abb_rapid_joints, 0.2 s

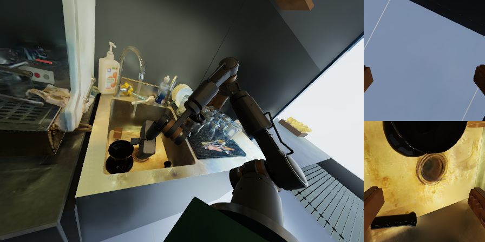R joints 46 63 127 124 55 -60 -127, 512 -341 -15, 33 -20 -92, 76 -53 39, 60. L joints -85 -89 106 -102 19 45 -21, 394 423 -442, 44 1 -90, -3 -100 -3, 72. Base. Head -55 45. Camera 251 -35 457, 34 -78 -52, -71 -58 41
T_ROB_R: MoveAbsJ [46.1,63.1,126.5,123.7,55.4,-59.5,-127.1], vmax, fine, tool0;
T_ROB_R: g_MoveTo 59.8;
T_ROB_L: MoveAbsJ [-84.7,-88.6,105.8,-102.4,19.4,44.8,-21.0], vmax, fine, tool0;
T_ROB_L: g_MoveTo 72.0;
Set_base [0.0,0.0,0.0];
Set_head [-55.0,44.9];

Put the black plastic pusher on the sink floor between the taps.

T_ROB_R: MoveAbsJ [44.1,62.5,125.8,121.9,58.4,-59.2,-120.0], vmax, fine, tool0;
T_ROB_R: g_MoveTo 60.7;
Set_head [-54.9,44.9];
